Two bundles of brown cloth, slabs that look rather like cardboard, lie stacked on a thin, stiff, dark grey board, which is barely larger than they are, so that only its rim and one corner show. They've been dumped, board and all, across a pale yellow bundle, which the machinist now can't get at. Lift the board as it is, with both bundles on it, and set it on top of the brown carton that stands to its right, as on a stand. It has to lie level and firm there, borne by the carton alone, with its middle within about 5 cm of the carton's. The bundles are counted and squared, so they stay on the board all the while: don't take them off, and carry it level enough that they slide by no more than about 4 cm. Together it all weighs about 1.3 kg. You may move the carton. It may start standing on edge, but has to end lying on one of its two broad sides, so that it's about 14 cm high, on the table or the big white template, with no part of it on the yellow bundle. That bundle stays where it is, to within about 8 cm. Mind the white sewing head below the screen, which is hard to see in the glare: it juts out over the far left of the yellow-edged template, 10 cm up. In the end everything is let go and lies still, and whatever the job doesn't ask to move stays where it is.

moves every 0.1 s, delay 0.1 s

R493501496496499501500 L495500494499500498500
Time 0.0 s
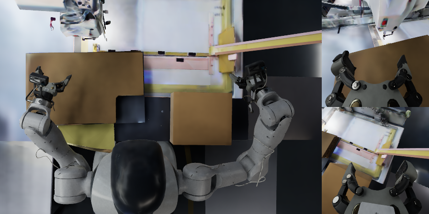C585 R606786298470557576593500537121e622801191 L409816299525528593597499475121e424842182

R485503491492498502500 L489500489498500496500
R470505483484495503495e514455489 L476499476495500491495
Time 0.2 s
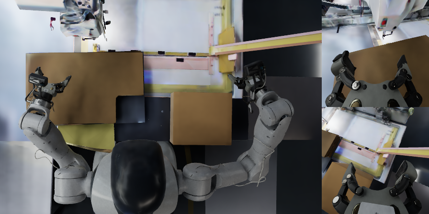C585 R603787297467561572592505538121e624797190 L407815296526528592596495474121e422842181

R457508477477492504495e517422482 L467499465493500487495
R458514477472493502493 L458500460493499487492
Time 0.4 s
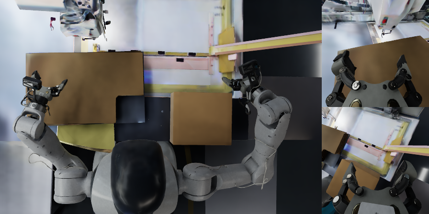C585 R591789292458569559588517544117e626783187 L402815289530530591595484473117e418841179

R461515479472494502495 L457500459492499486494e459483461
R459523482468493500493e475401524 L456500459492499485493e456477456
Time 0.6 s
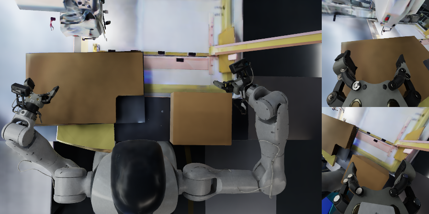C585 R583789287451576543585529544113e625762186 L394814281534530589592472474112e411838172

R455527487468491501495 L457503457491500486495
R452529495474494506493 L457503457491500486493
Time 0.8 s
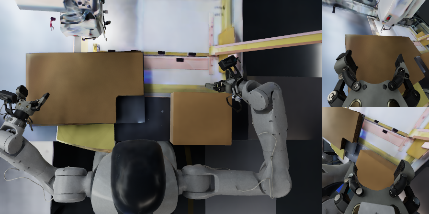C585 R573794284447582522581542541109e620747193 L386814272539531587588460475108e404834165

R447530500480497510495 L457501458491500485495e472473469
R444536507486503515492 L458508460491499483491e473469466
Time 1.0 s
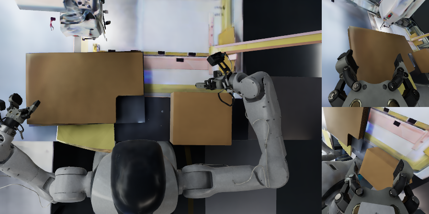C585 R561799284440579509576554536105e616743201 L377813264543531585583449476104e399829159

R441539513490507519494 L459517460489499482493
R442543517491507520492 L469525468488500481492
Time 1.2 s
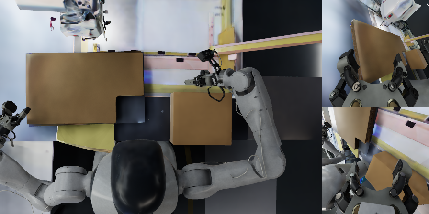C585 R549806288429570509569566528100e614745209 L370817255548532582575437481098e394824155

R445545523492507519494 L476526477489500480495e481474484
R449547529492507518492 L485531484489501479494e480471485
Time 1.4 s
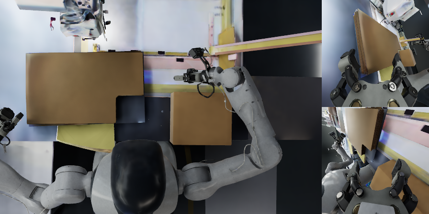C585 R537813293420559510560577522095e612749217 L365821251552529580565425485094e390819152

R450548532492507517495 L489537487488501479500
R452547532492507516493 L494539492488501480495
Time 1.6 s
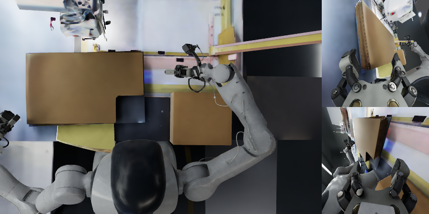C585 R527821301413548512549586515091e607755227 L362828248557527577552415491090e387815150

R453545530493506516495 L497539495489501480500e480478504
R466535521495504512500 L499531497492501486500e483481505
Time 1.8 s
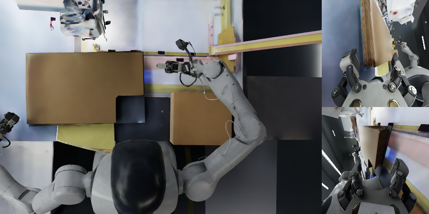C585 R518829308408537515539592509087e601763236 L362834248562523575539408496088e383811151

R477526512496503507500 L499525497493501491500
R489512507498502503500 L500511499497500496500
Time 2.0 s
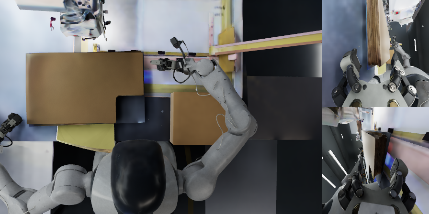C585 R513834311407532516534594505086e597768240 L361840247564523573533406501087e381809152

R496504501 L500504500
L501500500
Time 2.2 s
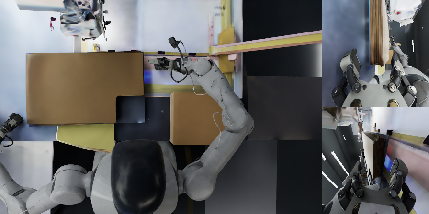C585 R512836311407532516533594504086e596770241 L361840247564523574532405501087e380808152

hold
hold
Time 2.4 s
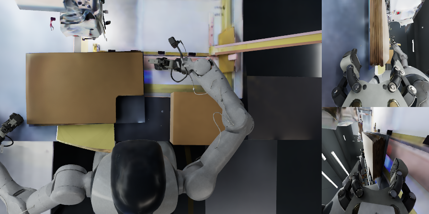C585 R512836311407532516533594504086e596770241 L362840247564523573532405501087e380808152

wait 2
R496502501 L502501502500501500500
R493504501 L505502505500502500500
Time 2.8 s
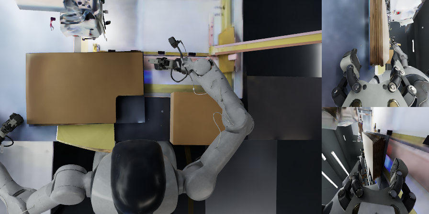C585 R512836311407532517533594504086e596770241 L362840247564523573532405501087e380808153

R485510502 L512503510500504500500e490488504
R480513503 L517503513500506500500e487484506
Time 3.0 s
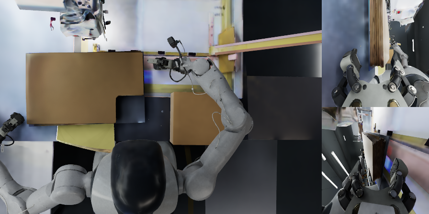C585 R509837312407532517533594504086e594771242 L363840250565522573532405499087e379807153

R475513502e477503513 L520505512498507500500
R474510503e476501513 L518504513499506500500
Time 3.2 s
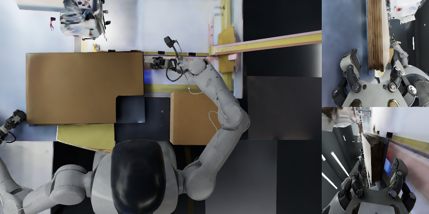C585 R505839313406531517532595504086e590772244 L367842252569523569532405499087e377805155

R476508502 L516501514500505500500
R478504502 L515500513500505500500e488484509
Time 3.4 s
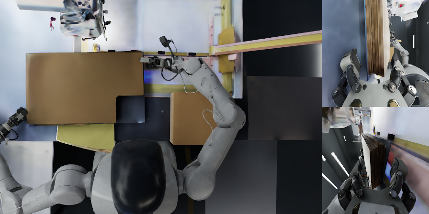C585 R500840313407532517533594504086e586772246 L370842254571523567532405499087e375804157

R484503501 L512499509500504500500e487480507
R489502501 L509503504498503500500
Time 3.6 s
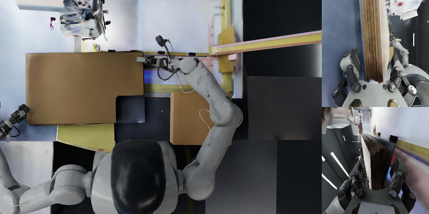C585 R496841313407532516533594504086e584773247 L373841257573523565532405497087e374801158

R496501501500499500494e490496504 L504502501499501500494
R500501500500499500494e491494503 L500500501500501500494
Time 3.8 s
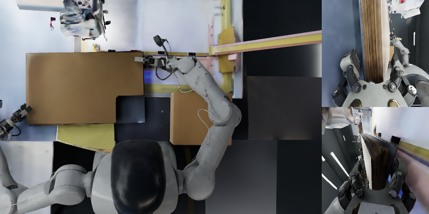C585 R495841314406531516532595504084e583772248 L374842257573523564532405498085e373800159

R501501500501499499488 L499499501500500500488e493486504
R501499500501500499488 L499499501501500500488e491483504
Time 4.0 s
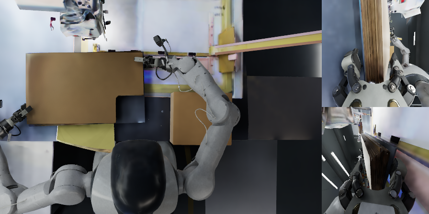C585 R496842314407532516533594504078e582772248 L373842257573523564532405497079e372798159

R500490501501500500488 L500492500500501500488
R499481501501499501488 L500483501501500500488
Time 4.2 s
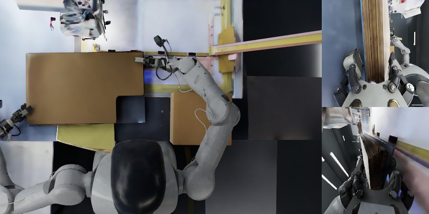C585 R496842313407533516534594504071e582771248 L373843256573524564532405499071e371795159

R499471502502499501488 L500471503502500500488
R498464501502500501488e502476496 L501466503502500500488e497484493
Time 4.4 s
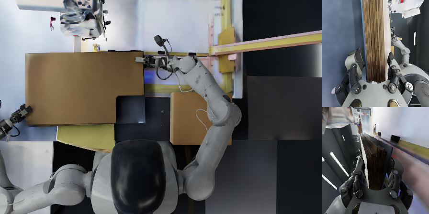C585 R497838313407533516534594504065e583768248 L373838256573524564533406499064e370793158

R497473501502500502488e500482497 L501476503502500500488e497488497
R497488500501499501488 L501490503502501500488
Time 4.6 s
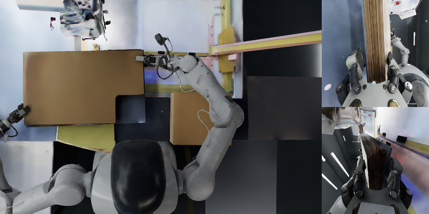C585 R497832314407532517533594505061e583765247 L373833257573524564533406498060e370791157

R497497498500499500488 L501496502501500499488
R497496499501499500494 L501495503501500499488
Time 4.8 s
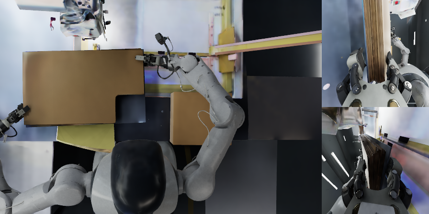C585 R497833314407532517534594504060e583764247 L373834256573524564533406498058e370791157

R497495499501499501488 L501494503502500499488
R496496499501499501494 L501494503502500499488
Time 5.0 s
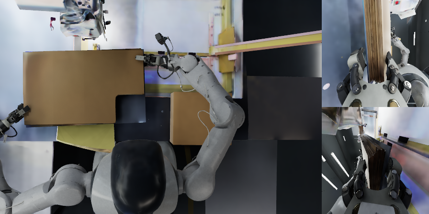C585 R497832314407532517534594504059e583764247 L373833256573524564533406498056e370791157

R496497499501499501494 L501495503501500500494
R496497499500499501494 L501496503501500500494
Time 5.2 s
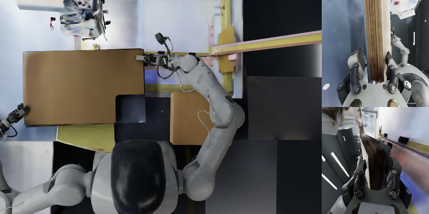C585 R497832314407532517533594505059e583764247 L373833257573524564533406498055e370791157

R497497498500499501504 L501496502501500500494
R496498498 L501497502501500499504
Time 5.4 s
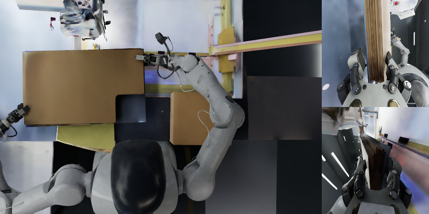C585 R497832314407532517533594505059e583764247 L373833257573524564533406498055e370791157

R497498498 L501497502
R497498498 L501497502
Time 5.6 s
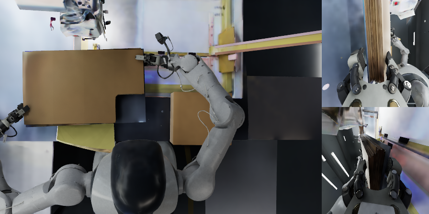C585 R497832314407532517533594505059e583764247 L373833257573524564533405498055e370791157

R497498498 L501497502
R497498498 L501497502
R497498498 L501497502
R497498498 L501497502
R497498498 L501497502
R497498498 L501497502
R500488497 L503487501
R504479497 L504478500
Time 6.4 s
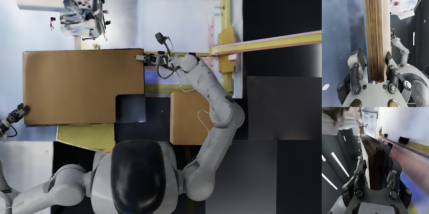C585 R497831314407532517533594504059e584763246 L373832257573523564532405498055e370790156

R511457494501500500500 L510457500501502501500
R516441491 L515443499501503501500
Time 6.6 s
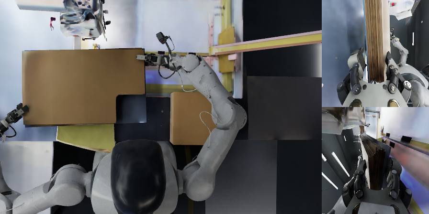C585 R498827313407532517533594504059e585760245 L374827257573523564532405498055e371790154

R531441488502502501500 L529444498502504501500
R544452483501503501500 L541455496502504501500
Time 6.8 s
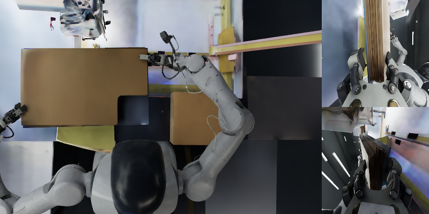C585 R504812311407532519533594504059e593752238 L379813256574523563532405497055e372788150

R558475481 L555476494501504501500e512495477
R566489482501502501500 L563490492502503501500e515498476
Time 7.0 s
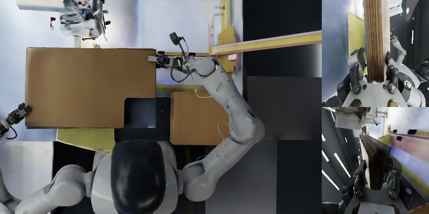C585 R516807307407532520534594504059e600749231 L389807256575523562533406495055e375787145

R569498483e541512462 L568499490500503500500
R569497485501502502500e537516463 L569498491500503500500
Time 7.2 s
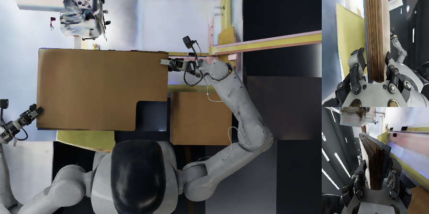C585 R530808303408533520534594503059e608750223 L403807254576524561533406495055e378787140

R570496486501503502500 L570498493500504500500
R570496486501504502500 L569499493500504500500e510508491
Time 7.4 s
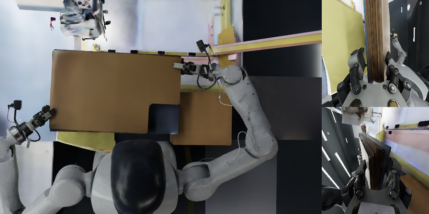C585 R545808300408532522533594503059e614753216 L416806253577524559533406495055e380788137

R569496483501505501500 L566499496500505499500e502509501
R569495481501506501500 L564498501501507499500
